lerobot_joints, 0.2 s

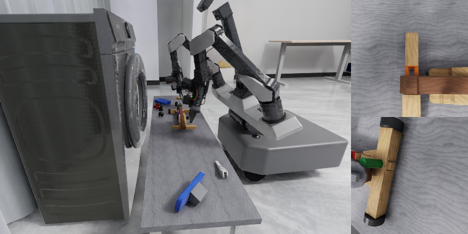R joints -9 117 -38 2 36 -26, 222 -285 369, -12 54 -83, 17 -81 -56, 26. L joints -48 120 -45 -16 22 -35, 248 92 373, 25 -8 -96, -8 -99 7, 37. Camera 451 1023 770, -12 -92 -37, -99 13 -1
{"right_j1.pos": -9.1, "right_j2.pos": 116.9, "right_j3.pos": -37.7, "right_j4.pos": 1.8, "right_j5.pos": 35.7, "right_j6.pos": -25.9, "right_grip.pos": 30, "left_j1.pos": -48.2, "left_j2.pos": 119.7, "left_j3.pos": -44.9, "left_j4.pos": -16.4, "left_j5.pos": 22.5, "left_j6.pos": -35.4, "left_grip.pos": 42}

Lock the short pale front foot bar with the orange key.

{"right_j1.pos": -14.7, "right_j2.pos": 119.4, "right_j3.pos": -39.3, "right_j4.pos": 7.2, "right_j5.pos": 36.7, "right_j6.pos": -16.1, "right_grip.pos": 29, "left_j1.pos": -48.2, "left_j2.pos": 119.7, "left_j3.pos": -44.9, "left_j4.pos": -16.4, "left_j5.pos": 22.5, "left_j6.pos": -35.4, "left_grip.pos": 43}
